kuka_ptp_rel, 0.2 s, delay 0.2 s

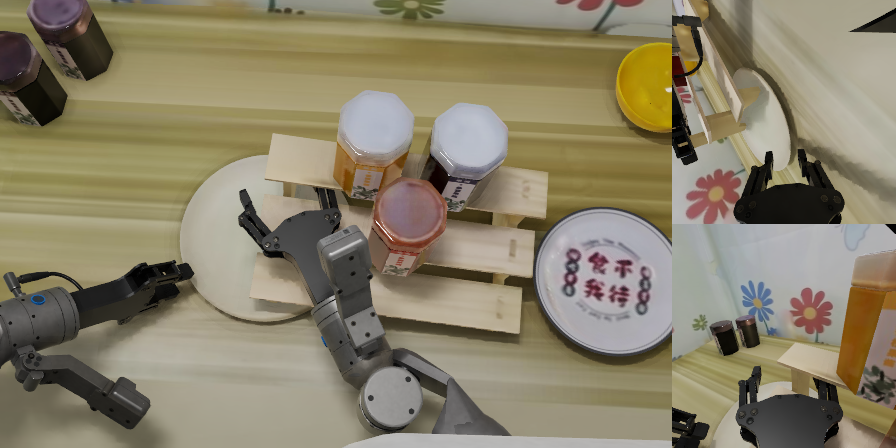R joints 10 6 -67 -72 16 -21 -33, 416 143 128, 87 49 1, 49 -87 -6, 69. L joints 23 63 15 -95 59 -33 2, 326 262 38, 44 -63 -64, -38 51 -77, 34. Camera 119 65 894, 32 2 -95, 5 -100 0

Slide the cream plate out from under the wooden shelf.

R: PTP_REL {A1 -0.02, A2 0.01, A3 0.05, A4 0.32, A5 0.06, A6 -0.69, A7 0.22}
R: GRIP(69.5)
L: PTP_REL {A1 0.10, A2 -0.48, A3 0.20, A4 0.50, A5 0.60, A6 0.30, A7 0.88}
L: GRIP(27.6)
